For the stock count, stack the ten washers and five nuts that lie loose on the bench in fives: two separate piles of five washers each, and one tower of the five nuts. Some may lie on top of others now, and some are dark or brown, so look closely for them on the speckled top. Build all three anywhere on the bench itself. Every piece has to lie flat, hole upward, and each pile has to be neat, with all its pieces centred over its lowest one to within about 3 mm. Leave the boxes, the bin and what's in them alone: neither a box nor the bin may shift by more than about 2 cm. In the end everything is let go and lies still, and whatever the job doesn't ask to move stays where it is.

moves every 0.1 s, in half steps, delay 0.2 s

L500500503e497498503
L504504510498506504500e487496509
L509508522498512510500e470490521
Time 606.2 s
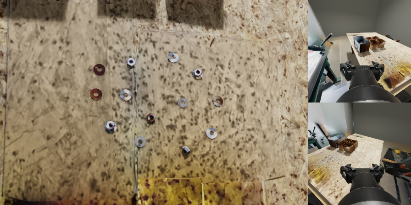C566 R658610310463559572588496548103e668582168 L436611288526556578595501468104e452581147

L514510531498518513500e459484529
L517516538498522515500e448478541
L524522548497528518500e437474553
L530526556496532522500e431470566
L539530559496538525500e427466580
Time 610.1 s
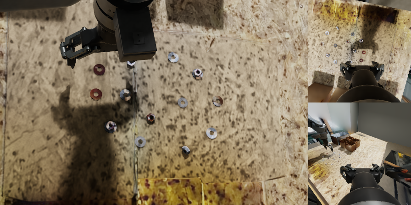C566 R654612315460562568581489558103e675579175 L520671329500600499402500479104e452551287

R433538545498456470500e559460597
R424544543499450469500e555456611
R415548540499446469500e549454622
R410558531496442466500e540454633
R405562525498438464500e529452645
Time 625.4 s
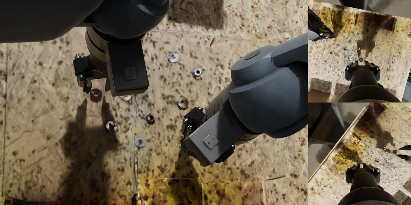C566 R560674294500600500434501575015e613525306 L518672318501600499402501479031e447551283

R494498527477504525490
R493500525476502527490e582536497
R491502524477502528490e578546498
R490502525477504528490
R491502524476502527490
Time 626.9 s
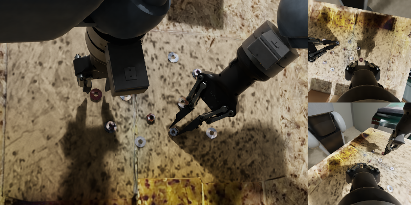C566 R554674301453577457434501575016e640546305 L518672318501600499402501479031e447551283

hold
R497486500506500495500
R497472500511500488500
R497476500517498483500
R500492497520498477500
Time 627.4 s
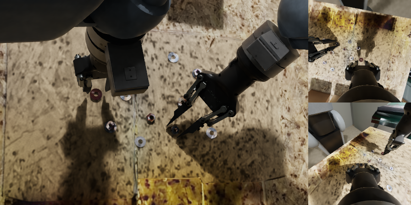C566 R554673302455579459434501575026e639544305 L518672318501600499402501479031e447551283

R502498493522498473500
R499498493523498475500
R499496493521498476500
R499496493521498476500
R496496495523498475500
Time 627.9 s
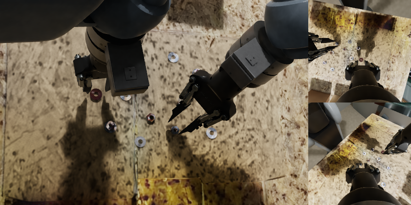C566 R554672303474593476434501575026e630532305 L518672318501600499402501479031e447551283

R498498494523498475500
R498500494521498476500e446494508
R499504496521498476500e443504508
R498504494512498487500
R498502491
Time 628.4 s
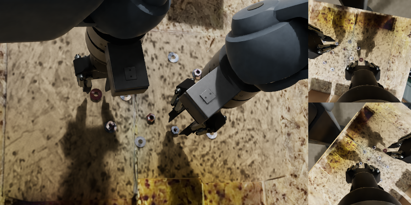C566 R555671303497600496434501575026e616526306 L518672318501600499402501479031e447551283

hold
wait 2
L456494504501500502500e477486477
L364480503e427462423
L305472485e393454376
L346478470e418468389
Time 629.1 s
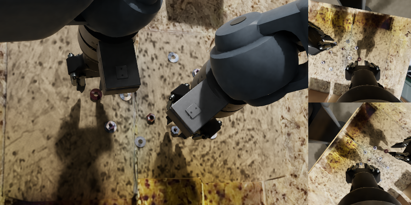C566 R554672302500600500433501574026e612526306 L511671318501600500402501480031e444550280

L442490476e466488450
L495496494
L504498499
hold
hold
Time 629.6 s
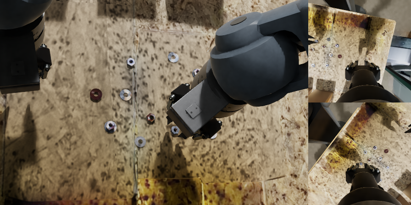C566 R554672302500600500433501575026e612526306 L487668314500600500402500479031e430544262

hold
R495500497500498500500e498504501
R481502487496492501500e498516507
R459504475493480504500e499532511
R443504468490472506500e499546517
R434504462488468508500e500560518
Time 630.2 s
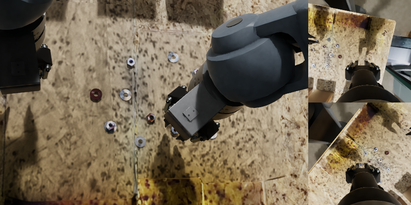C566 R552672301500600498430501571026e612529307 L487668314500600500402500479032e430544262

R430502466491466508500e500570518
R431500473492464507500e499578517
R434498483497464505500e499584514
R441496499501468504500e501588510
R450494510503472503500e501586507
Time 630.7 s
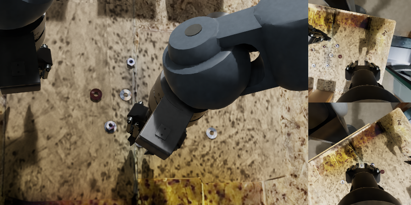C566 R537673293497600491411502546026e612545311 L487668314500600500402500479032e430544262

R459494523506478500500e501582502
R470496532507484499500e502578499
R478496535509490498500e502568496
R489496536509494498500e502556493
R494496529506496498500e503542495
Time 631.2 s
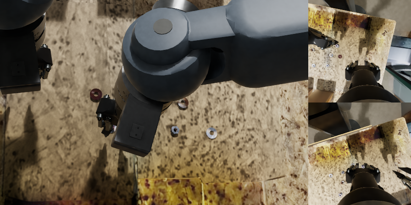C566 R527672298499600496403500525026e612565312 L487668314500600500402500479032e430544262

R497498518e500526497
R497500508e499512498
R500500503
hold
hold
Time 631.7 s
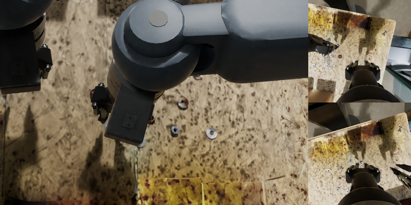C566 R525672303500600500403500523026e613573311 L487668314500600500402500479032e430544262

R500498503
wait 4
R500506500
R500512500
R500516500e486470505
R500518500e481462506
R502508509504500499480
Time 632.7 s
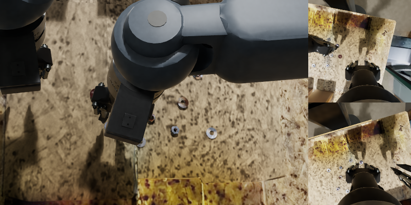C566 R526673303500600499403501523026e612573311 L487668314500600500402500479032e430544262

R501504504502500499480
R497500500500500500487
R498498501500500500494e494476502
R500484500500500500494e494466502
R500472506503500500494
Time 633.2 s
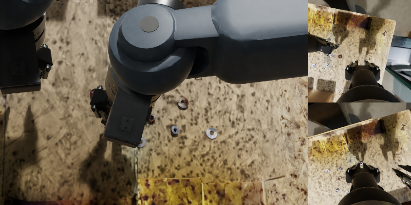C566 R526675303501600500403501523014e610569312 L487667314500600500402500479032e430544262

R500480500
R502494499
R503500497
hold
hold
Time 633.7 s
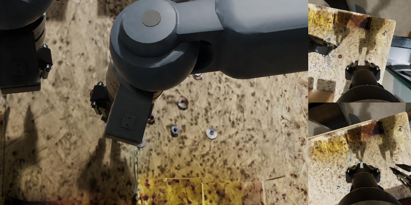C566 R525671304501600501403500522014e609565313 L487667314500600500402500479032e430544262

hold
hold
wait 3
R539502514e531476499
R627504532503498497490e593424490
R694500529502500499490e636388473
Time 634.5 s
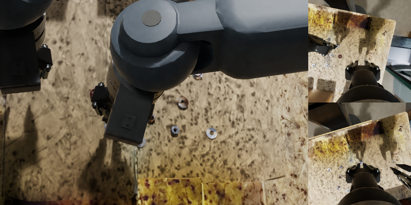C566 R527671303501600500403501523014e612562312 L487667314500600500402500479032e430544262

R661492502e617406466
R572492488e552458481
R511496488
hold
hold
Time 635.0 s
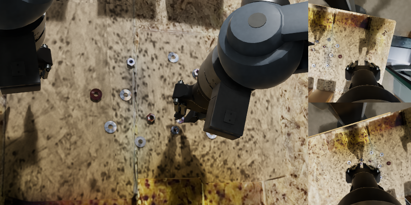C566 R557671307501600501403501523014e632546308 L487667314500600500402500479032e430544262

hold
R495500486
R493500474
R493500477
R494506487
R496510495
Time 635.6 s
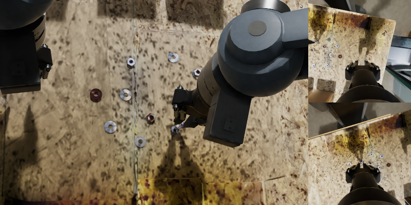C566 R556671304501600501403501523014e632546308 L487667314500600500402500479032e430544262

R497508497
R498506501
R498506501
R498506501
R498504501
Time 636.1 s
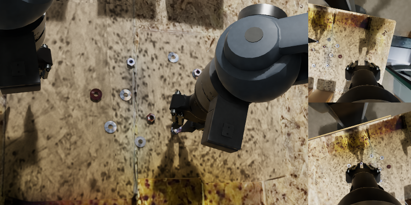C566 R556672303501600501403501523014e631547308 L487667314500600500402500479032e430544262

hold
R498504501
R498504501
R500504500498500501514
R500502500498500501514
R501500502500502500511
hold
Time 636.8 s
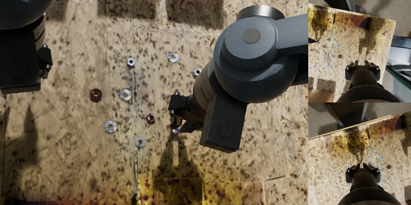C566 R555673303501600500403500523019e631548309 L487667314500600500402500479032e430544262

R502486499
R502470499
R500476500
R500490500
hold
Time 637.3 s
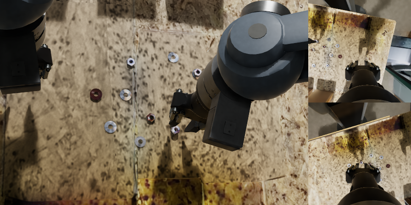C566 R555670303500600501403500523026e632546308 L487667314500600500402500479032e430544262

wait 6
R490500504500492500500e491502502
R471504512498474501500e477506507
R450510522500456503500e458514513
R447512528501450502500e451518514
R453510525502454499500e452518513
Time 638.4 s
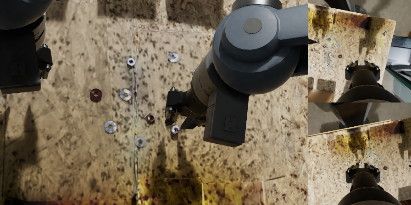C566 R552670304500600500400500510026e629546309 L487667314500600500402500479032e430544262

R469508519502470499500e467514508
R485504510502488499500e484508503
R497502505
hold
hold
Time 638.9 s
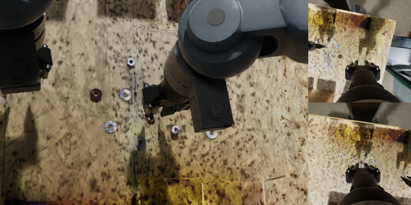C566 R544671308501600500402501482026e622549311 L487667314500600500402500479032e430544262

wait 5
R499510498
R500518500
R502520499
R500518500
R499512498500500500480e508526501
R500506500500500500480e513524499
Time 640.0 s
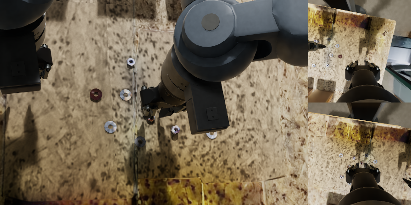C566 R544674309501600501402501481026e621551311 L487667314500600500402500479032e430544262

R500500500498502501487
R501498502498502501494
R501480502500502500494
R500462500500502500494
R498470501e513492497
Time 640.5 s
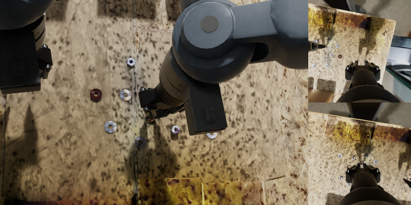C566 R544675308501600500402501481013e622554311 L487667314500600500402500479032e430544262

R501488502e511504498
hold
hold
hold
hold
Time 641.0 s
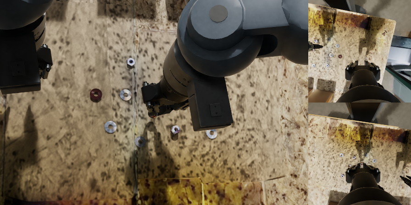C566 R544670309501600501402501482013e625552311 L487667314500600500402500479032e430544262

hold
hold
R523500490e517488495
R567500470e548466485
R579498462e557460479
R544498474e530478489
R506498492
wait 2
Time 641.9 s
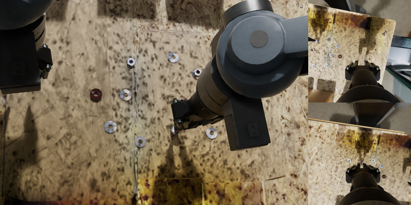C566 R556670303501600500402501482013e632548308 L487667314500600500402500479032e430544262

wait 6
R501502502
hold
R500504500
hold
R500504500
R502504499
R500504497
R500504497
R500504497
R502504499500498500514
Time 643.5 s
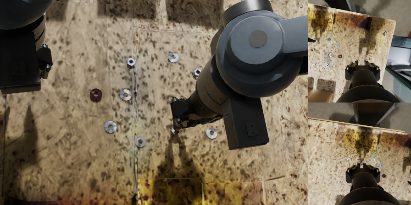C566 R555671304501600501402501482013e632548308 L487667314500600500402500479032e430544262

R500502500500498500514
R500500497500500500511
hold
R500490497
R500478497
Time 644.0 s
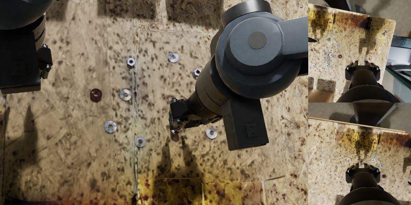C566 R555671304501600501402501481026e632548308 L487667314500600500402500479032e430544262

R500482503
R501492504
R504498502
R504498502
R503498503
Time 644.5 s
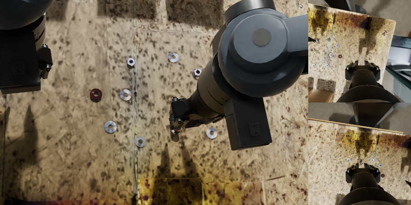C566 R555669303500600501402500482026e632547308 L487667314500600500402500479032e430544262

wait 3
R494500511e497506503
R472502538500498500500e485524508
R443506571503496500500e469548514
R426510597e456566517
R422512606e452576515
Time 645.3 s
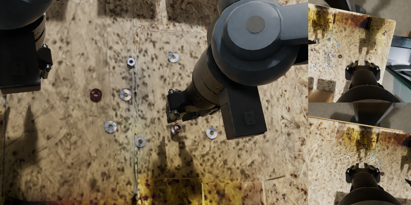C566 R552669308501600501402501480026e631550309 L487667314500600500402500479032e430544262

R429514607e451580511
R445516591498506501500e456576504
R462516568496508501500e466564501
R480514541497506500500e477542499
R492508518e490518498
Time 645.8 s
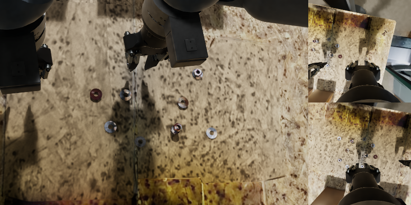C566 R536671331501600501402501479026e620567311 L487667314500600500402500479032e430544262

R497504503
R496502498
R496502498
hold
hold
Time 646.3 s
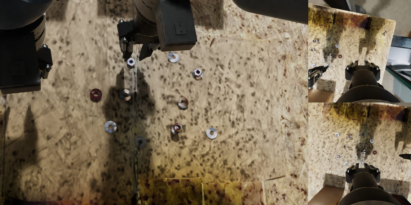C566 R534672335501600500402501481026e617571311 L487667314500600500402500479032e430544262

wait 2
R500506500
R500510500
R500514500e491474505
R499516498e488466505
R504506505
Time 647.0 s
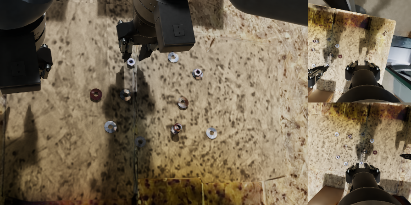C566 R534674335501600500402501481026e617571311 L487667314500600500402500479032e430544262

R500502503501502502480
R498500501500502503480
R500498500498500501487e496480501
R500498500500500500494e494478502
R501486502502500499494
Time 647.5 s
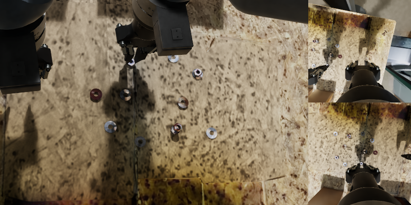C566 R534675335501600500402501482013e615568312 L487667314500600500402500479032e430544262

R499478498500500500494
R498482501
R501492502
hold
hold
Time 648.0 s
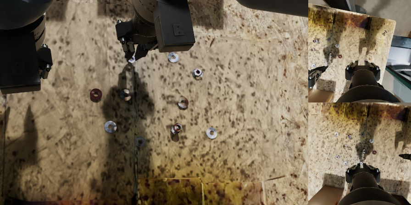C566 R534672335501600501402501481013e615564312 L487667314500600500402500479032e430544262

hold
hold
hold
hold
hold
hold
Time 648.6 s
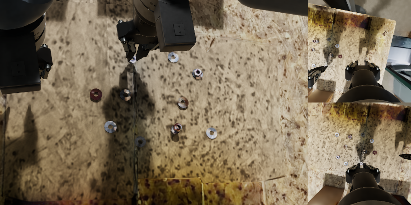C566 R534672335501600501402501481013e615564312 L487667314500600500402500479032e430544262

hold
R505498493e507494499
R516496475e520480498
R533492450503498500490e534462496
R550488421e549448492
R563486399e556442488
R569486391e555442484
